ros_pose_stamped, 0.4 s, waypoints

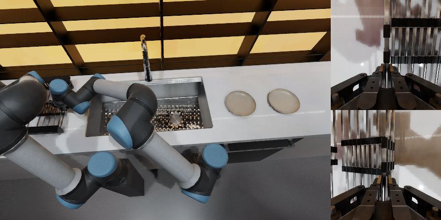R 374 563 97, 13 41 -90, 0 -91 -42, 9. L 375 764 91, 1 0 -100, 1 -100 0, 8. Camera -197 -16 1027, 48 -3 -87, -7 -100 0
right_pose: {position: {x: 0.3741, y: 0.5630, z: 0.0969}, orientation: {x: -0.975, y: 0.013, z: -0.065, w: 0.214}}
right_gripper: {position: 0.0092}
left_pose: {position: {x: 0.3747, y: 0.7643, z: 0.0908}, orientation: {x: -1.000, y: -0.004, z: -0.004, w: 0.000}}
left_gripper: {position: 0.0077}

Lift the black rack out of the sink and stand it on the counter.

right_pose: {position: {x: 0.3745, y: 0.5706, z: 0.0961}, orientation: {x: -0.974, y: 0.012, z: -0.068, w: 0.216}}
right_gripper: {position: 0.0001}
left_pose: {position: {x: 0.3729, y: 0.7702, z: 0.0850}, orientation: {x: -1.000, y: -0.004, z: -0.002, w: 0.000}}
left_gripper: {position: 0.0000}
